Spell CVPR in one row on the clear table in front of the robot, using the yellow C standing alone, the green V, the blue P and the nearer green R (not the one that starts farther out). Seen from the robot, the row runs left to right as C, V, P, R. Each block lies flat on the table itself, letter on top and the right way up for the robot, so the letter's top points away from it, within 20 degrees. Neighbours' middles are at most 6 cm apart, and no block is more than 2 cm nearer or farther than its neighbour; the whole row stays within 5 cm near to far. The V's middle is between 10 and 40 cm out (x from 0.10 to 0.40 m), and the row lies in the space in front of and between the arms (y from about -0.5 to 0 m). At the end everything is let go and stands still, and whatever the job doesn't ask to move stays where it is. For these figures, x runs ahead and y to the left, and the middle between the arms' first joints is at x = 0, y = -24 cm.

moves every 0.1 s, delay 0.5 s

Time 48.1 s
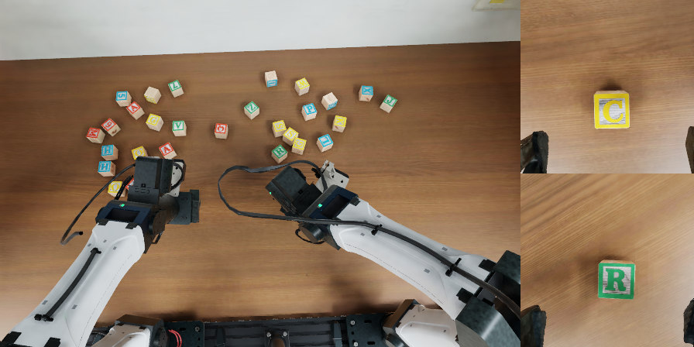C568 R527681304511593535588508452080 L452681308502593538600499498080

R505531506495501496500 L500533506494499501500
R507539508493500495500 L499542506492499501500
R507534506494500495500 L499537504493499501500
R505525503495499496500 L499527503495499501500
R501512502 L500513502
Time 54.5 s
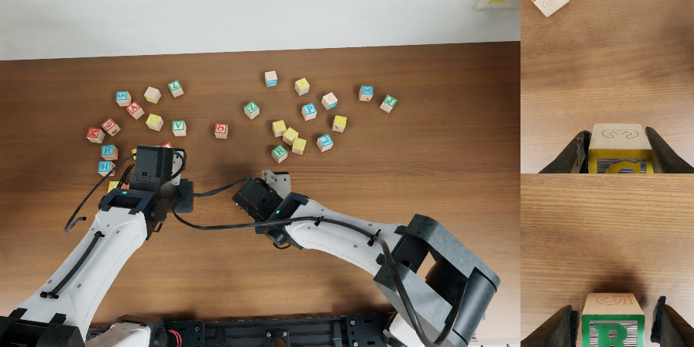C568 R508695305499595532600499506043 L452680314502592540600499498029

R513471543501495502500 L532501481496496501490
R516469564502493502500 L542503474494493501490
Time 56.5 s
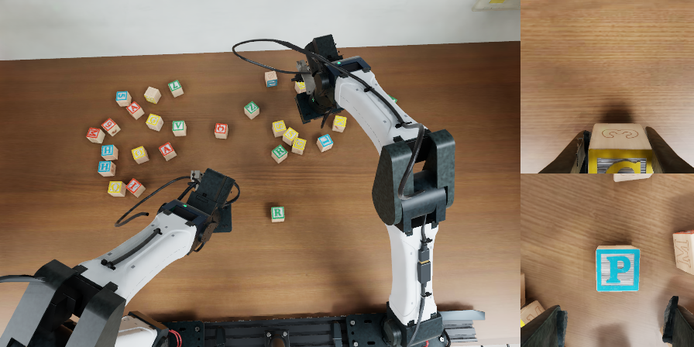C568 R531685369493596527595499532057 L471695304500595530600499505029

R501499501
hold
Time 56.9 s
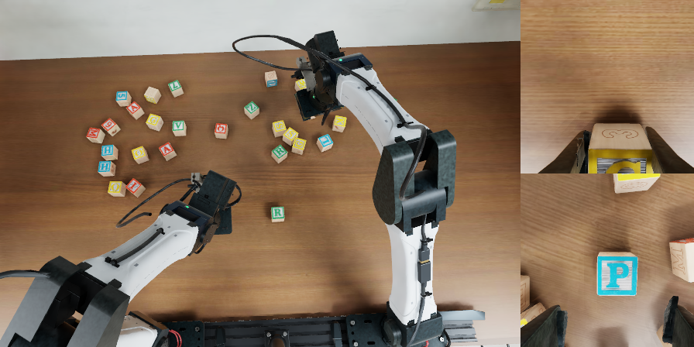C568 R530683370491595528595499533057 L470696303498596529600500506029

hold
hold
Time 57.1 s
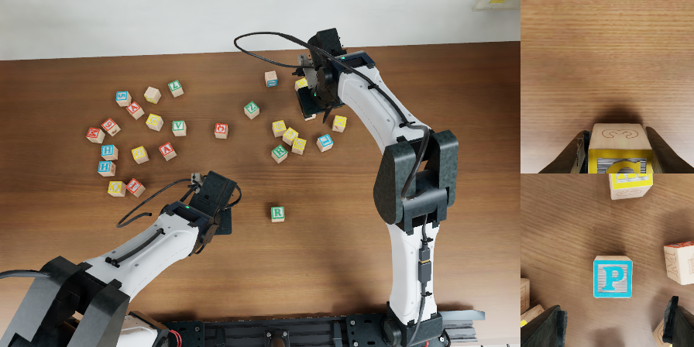C568 R531682371490595529595500533057 L470696303498596529600501506029

R499506507502500501500 L500500500500500500516
R497513514504500501500 L500500501500500500516
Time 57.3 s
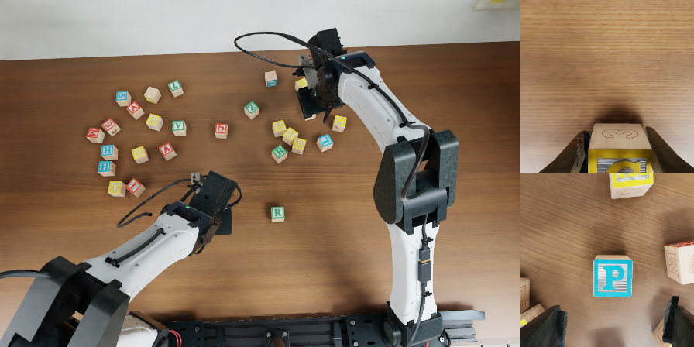C568 R531683371490595529595500533057 L470696303497596529600501506029

R496516517505500501500 L500489501503500498511
R497517514504500501500 L500478501505500497500
R498516508502500500500 L501463503510500495500
R500518503499500500500 L503453506513500493500
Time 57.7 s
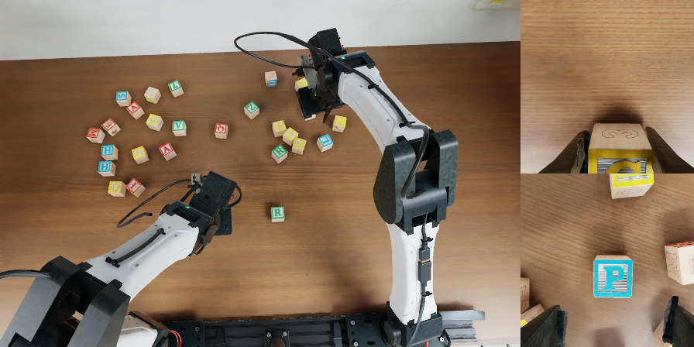C568 R531683371490595529595500533057 L470696303497596529600501506031

R501521499497500499500 L496458517510500495500
R501523498497500499500 L490466527505500497500
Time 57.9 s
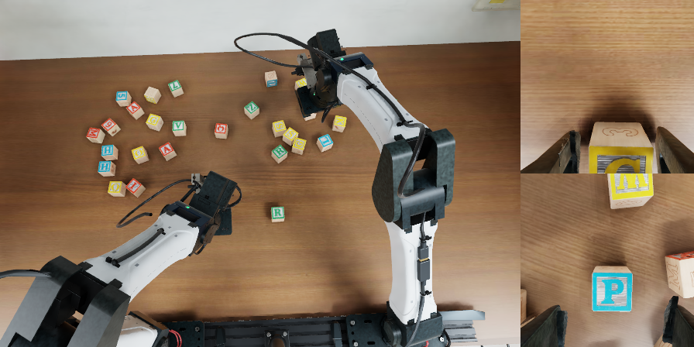C568 R530685374489594531595500533057 L470696303497596529600501506043

R500514500 L481471551502500499505
R500505502 L477472568502502499505
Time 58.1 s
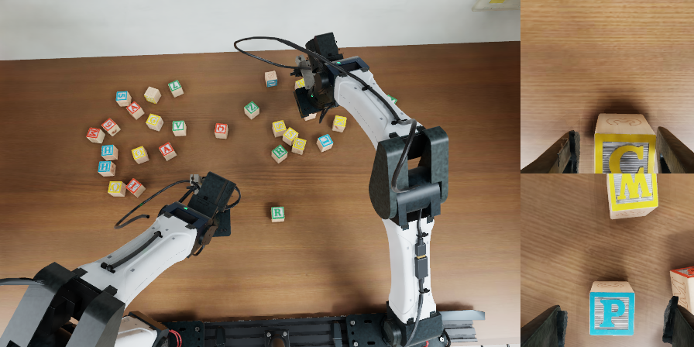C568 R529688376489594533595500533057 L470693302498595530600500506044

R500501502 L473479575501505499506
R500500502 L472484575500507500500
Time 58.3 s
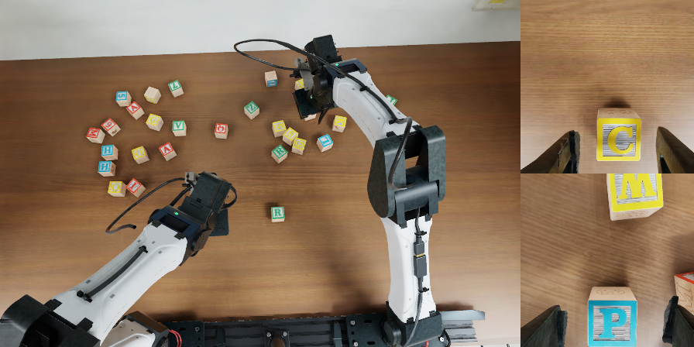C568 R529691376489594532595500533057 L470687302500594535600497506044

R500500502 L471488576500507500505
R500500502 L471490577501507500500
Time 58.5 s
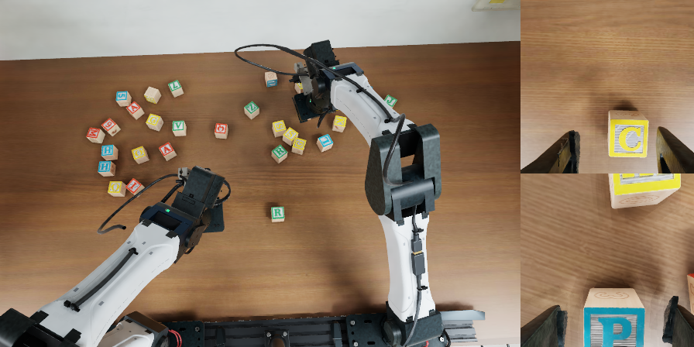C568 R530694375490595529595500533057 L467684304499594535600498508044

L472495574501506499500
L473499572501506499500
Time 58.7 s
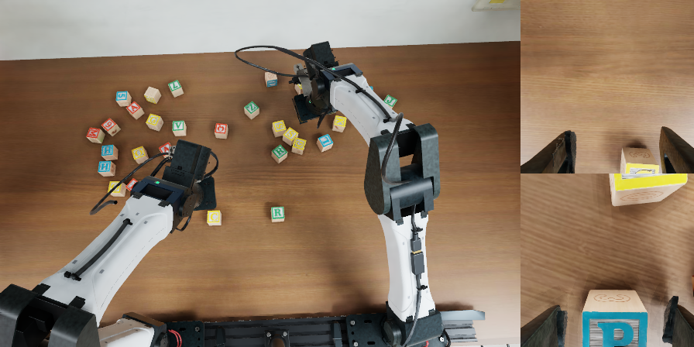C568 R530695375490595529595500533057 L461680317497594534599498512049

R501501499500500500461 L481504556502506499500
R501501499499500500461 L488508541503505499500
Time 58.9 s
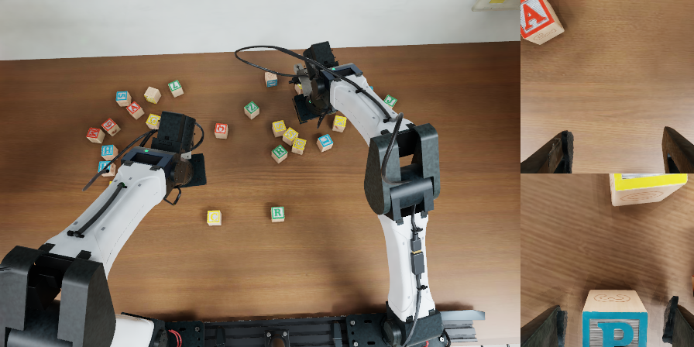C568 R530695375490595529594500533057 L456679329496595532599500512052

R501501498499500500483 L495502523503504499500
R500501498499500500490 L498495516503504498500
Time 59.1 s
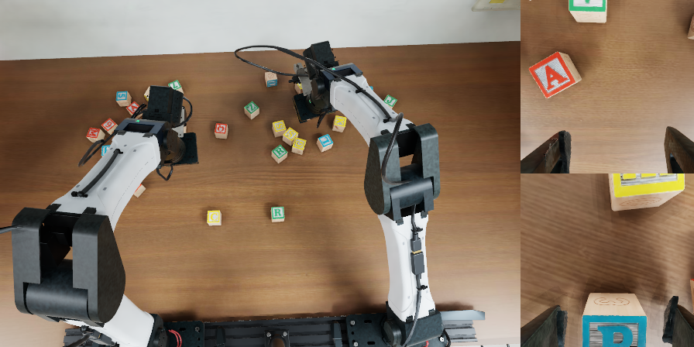C568 R530695376490595530594500533057 L450680340496595530599501511054

R499491499501500500490 L499490514504503498500
R499482500503500501490 L499489513504503498500
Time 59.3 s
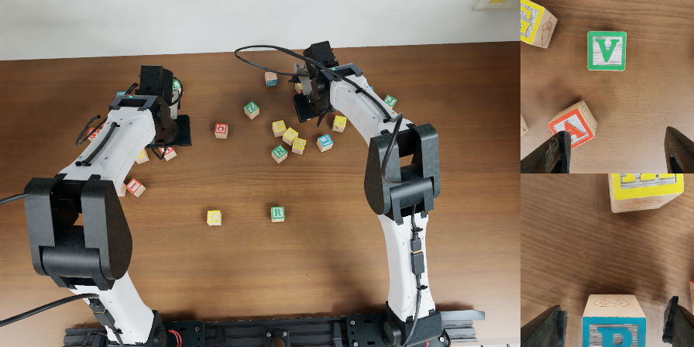C568 R529695376490595530594500533046 L446682351496596528599501511054

R498463503506500502490 L499492510504502498500
R498444505509500502490 L499493509503502498500
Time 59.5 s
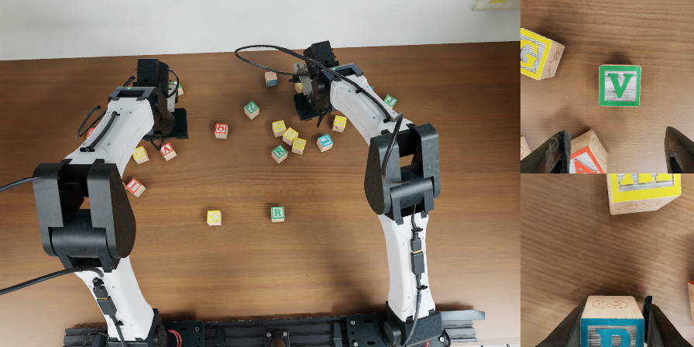C568 R530695376490595530595500533029 L444685355496596527600502509054

R492434493507500502490 L499494508503501498500
R486429484505500502490 L499495507
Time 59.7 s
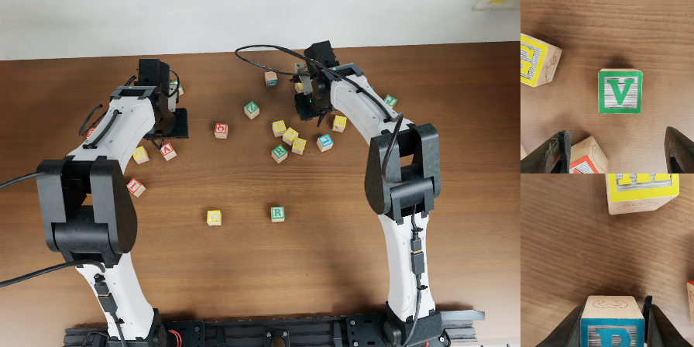C568 R530695376490595530595500533029 L444685356496596527600502508054

R478441465503500501490 L499498503
R469456449501500500490 L500499502
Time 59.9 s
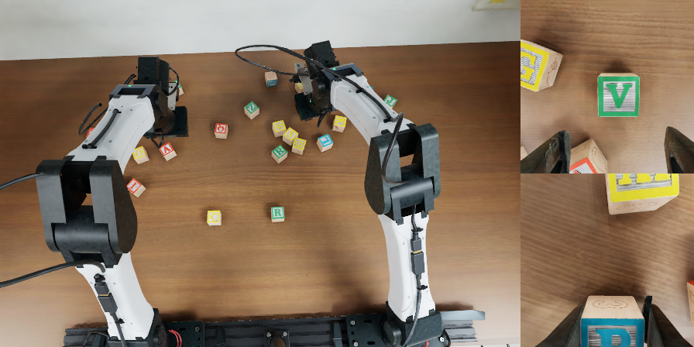C568 R530695376490595530595500533029 L444685357496596528600502508054

R471472448
R478480458500502499490
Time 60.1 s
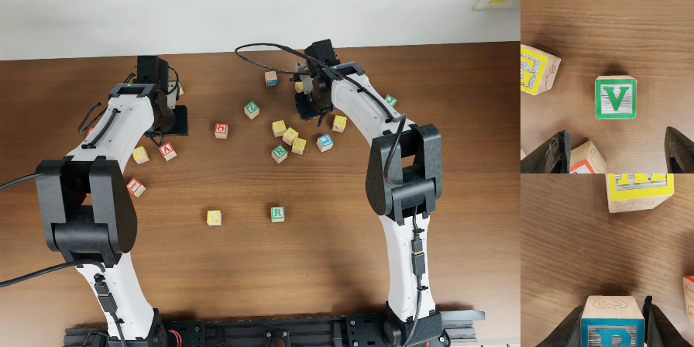C568 R530692375490595530595500533029 L444684358497596529600501507054

R492485478501504499490
R500486491503504499490
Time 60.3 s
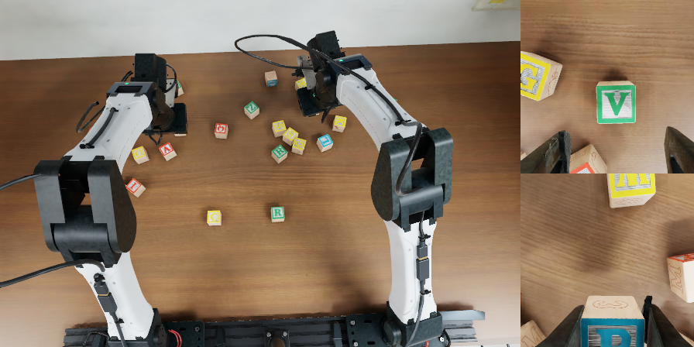C568 R530684372489595530594500533029 L444683358498595530600500507054

R502485497503503499490
R502483498504503499490
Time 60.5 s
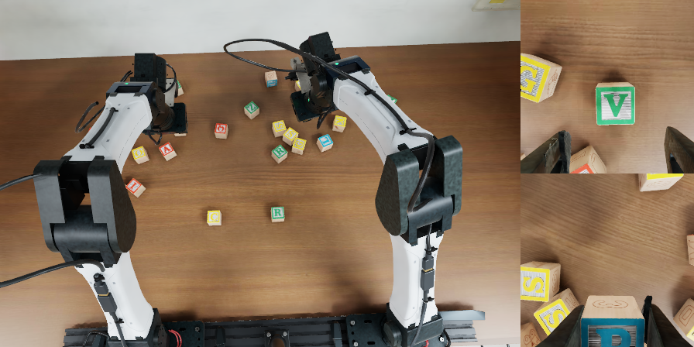C568 R524679363488595529594501535029 L444683359498595530600500506054

R502482499504503499490
R502482499504503499490
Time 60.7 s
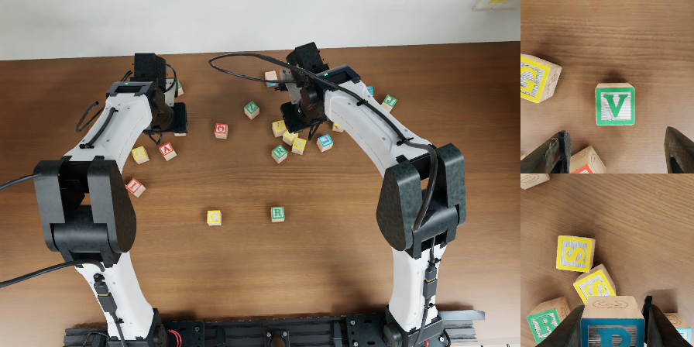C568 R520678357488596527593502536029 L444683359499595530600500506054

R502484499504502500490
R501491498
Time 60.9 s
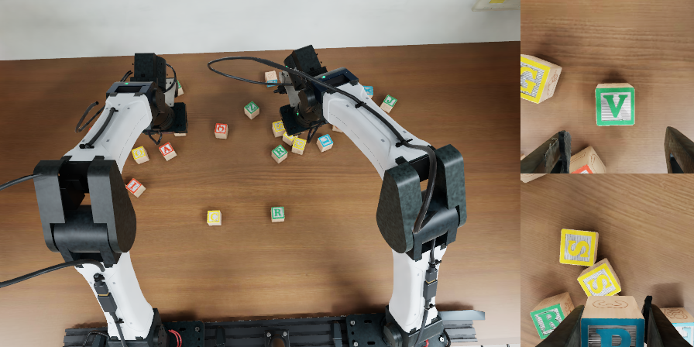C568 R520678356488596526593502535029 L444683359499595531600500506054

R500499498
R498503499
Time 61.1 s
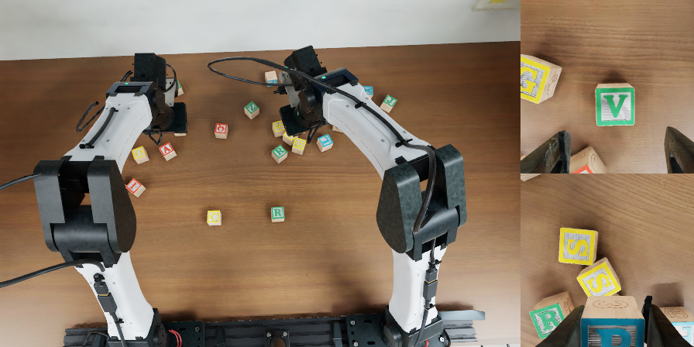C568 R520678356489596526594502535029 L444683359499595531600500506054

R498503499
R498503499
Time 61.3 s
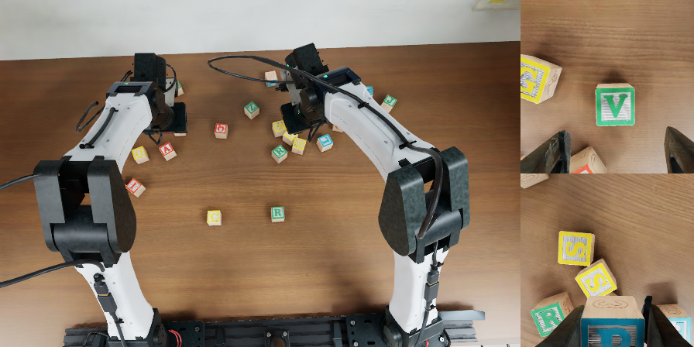C568 R520675356489595529594501533029 L444683359499595531600500506054

R499503500
R499502501
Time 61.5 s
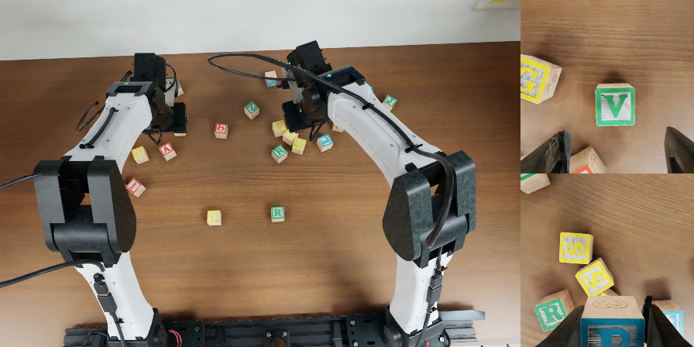C568 R521673356489595530595500533029 L444683359499595531600500506054

hold
hold
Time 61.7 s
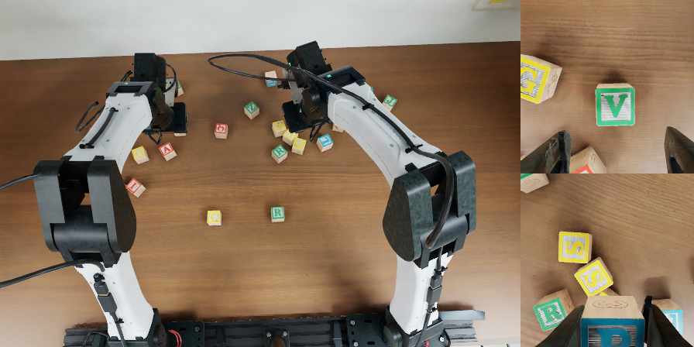C568 R521673356490595530595500532029 L444683359499595531600500506054

hold
hold
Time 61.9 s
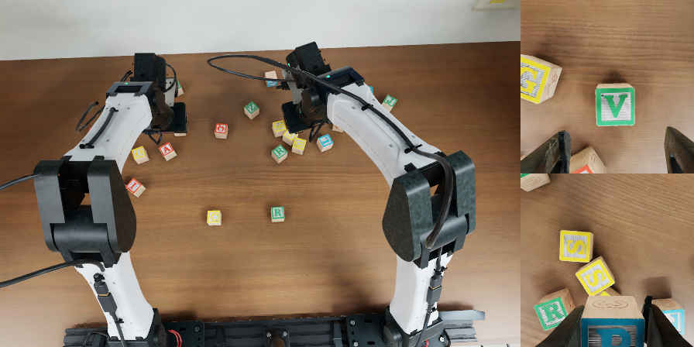C568 R521674355490595530595500533029 L444683359499595531600500506054

hold
R494501490499501500490 L500506507502500500500
R489500480499503500490 L500513514504500500500
R479499458499506500490 L499518514503499500500
R473491444502509500490 L499520510501499500500
R468487436503512501490 L499519504499499500500
R468488434504515501490 L500519500498500500500
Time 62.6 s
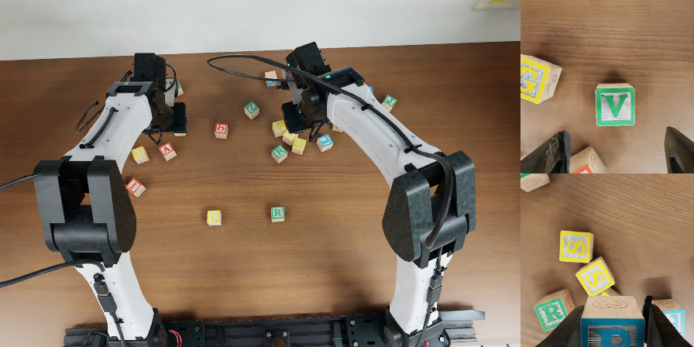C568 R520674355489595530595500533029 L444683359499595531600499506054

R471498434503517501490 L500520498496500500500
R472505434502518500490 L500523496495500500500
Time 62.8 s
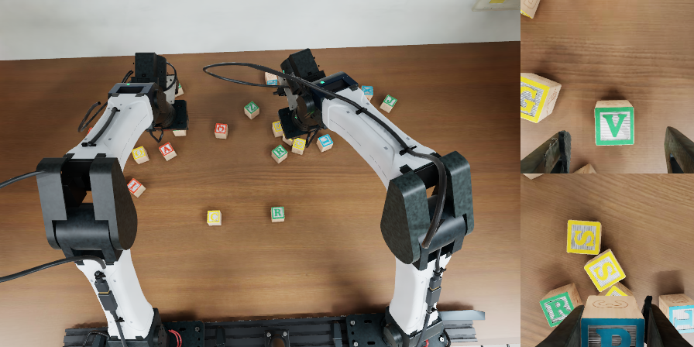C568 R519676353490595528595500533029 L444684362498594535600499506054

R476516440502519500490 L500517496496500500500
R479524447503519501490 L500509496
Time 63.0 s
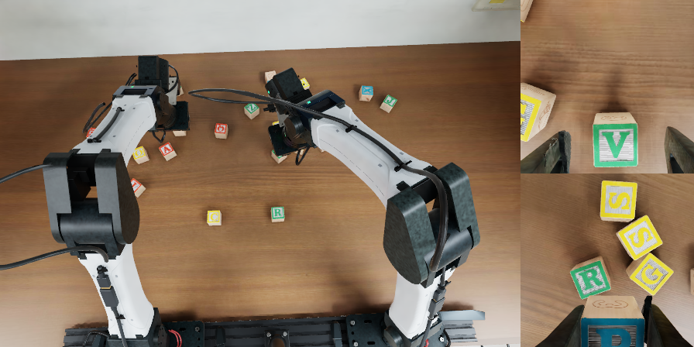C568 R512676340491596527595500531029 L444688364498593535600499506054

R491534469503517501490 L500502498
R500540487502514500490
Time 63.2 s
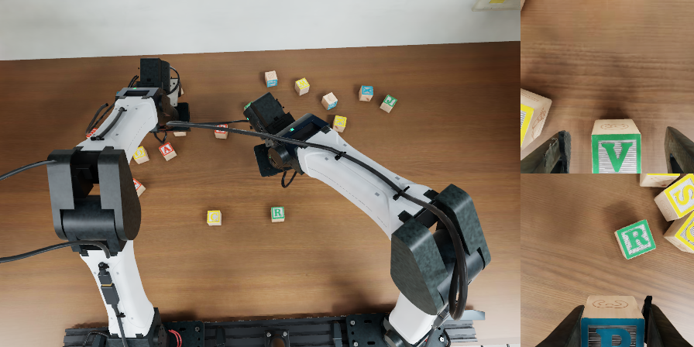C568 R505675328492595529596500528029 L444691365498594535600499507054

R508538499501511498490
R512537500500507495490
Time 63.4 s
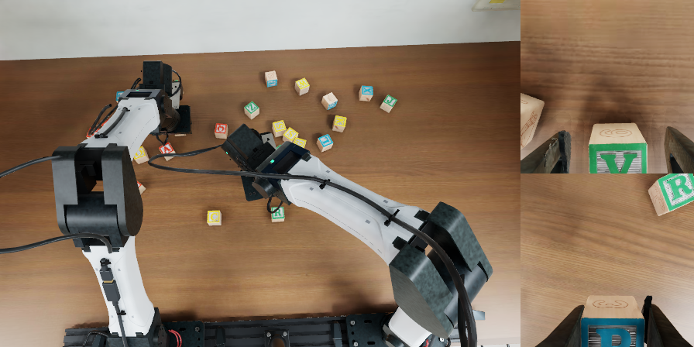C568 R499677315494596529597499523029 L444695364498595532600499507054

R511524501500505495490
R509514501500503496490
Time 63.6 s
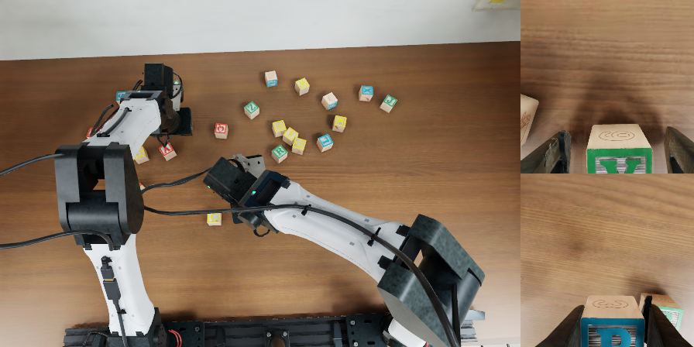C568 R494682306495595530599500517029 L444696364498595532600499507054

R508509502500502497490 L500500499500500500464
R508508501500501497490 L500500499500500500464
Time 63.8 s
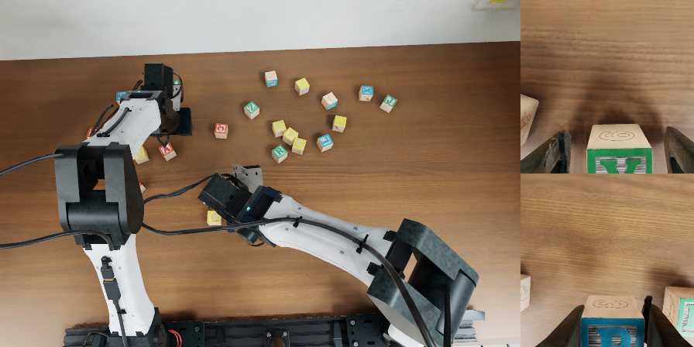C568 R492687304494594532599503511029 L444696364498595532600499507054

R508507501500501496490 L500500499500500500483
R508507501500501496490 L500500498500500500490
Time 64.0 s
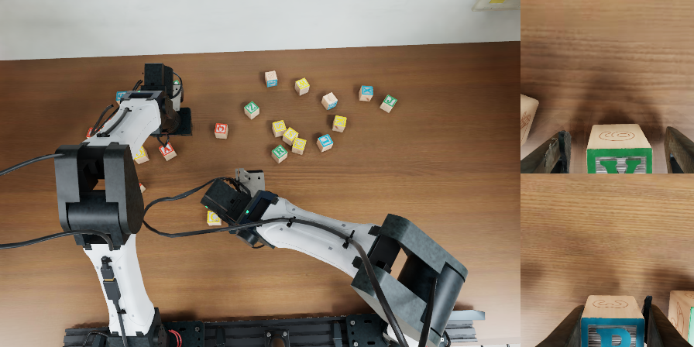C568 R493691304496595532600502508029 L444696364498595532600499507054

R506506501500501497490 L500491500501500500490
R505505500 L500481501503500500490
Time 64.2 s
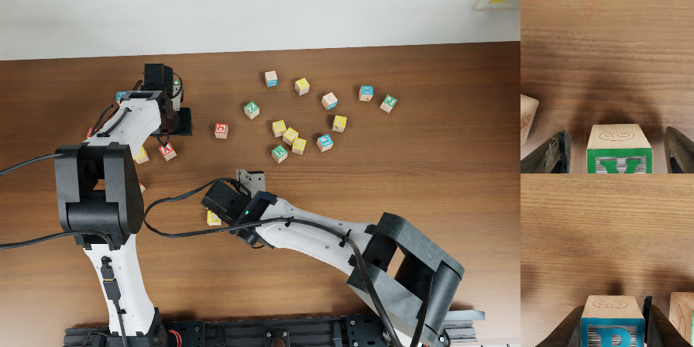C568 R493692304496595532600502507029 L444696364498595532600499507045

R503503500 L500462503507500500490
R502502500 L500443506510500500490
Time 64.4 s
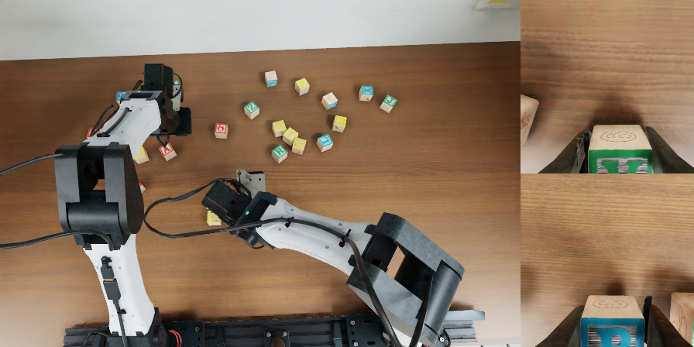C568 R493693304496595532600502507029 L444696364498595532600499507029

L507435495508500500490
L514437483504500500490
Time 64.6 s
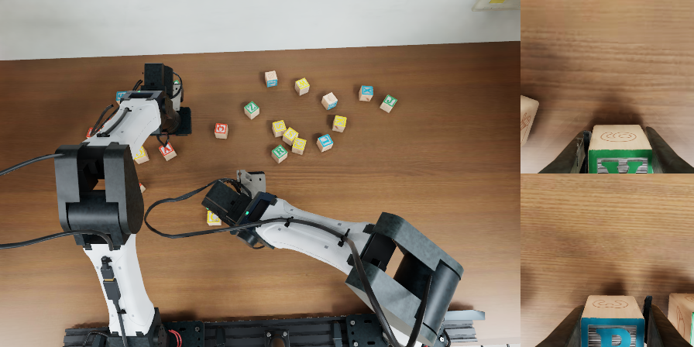C568 R494693304497594533600500507029 L444696364498595532600499507029

L524453465500499500490
L535469451498500501490
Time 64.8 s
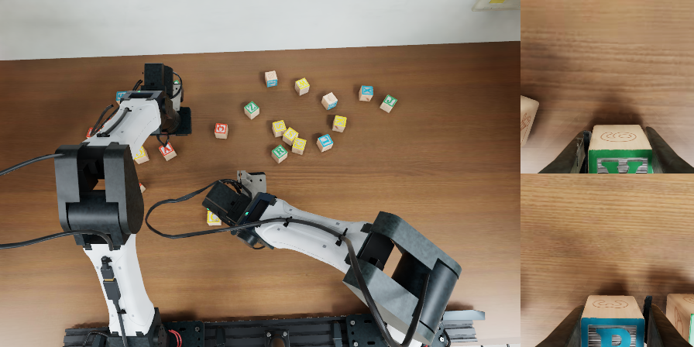C568 R494694304498595533600499507029 L444696364498595532600499507029

L534483450497500501490
L525489459497499501490
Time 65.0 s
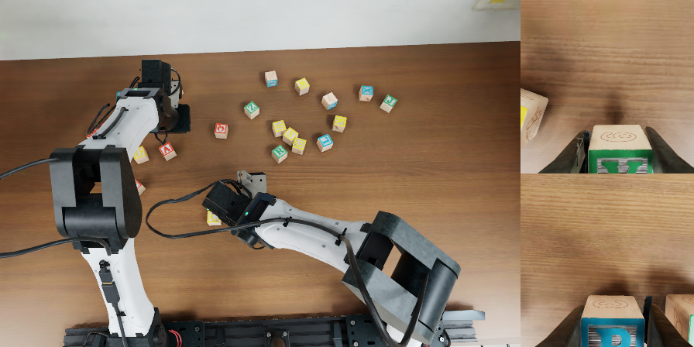C568 R495694304499594533600499507029 L444692364498594533600499507029

L511492477
L503493487
